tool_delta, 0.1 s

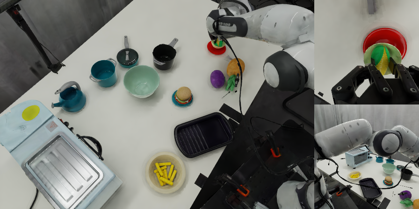R 331 848 818, 8 99 15, -98 10 -18, 35. Camera 890, 0 89 45, 100 0 0

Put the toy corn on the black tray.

R500500500500500500465
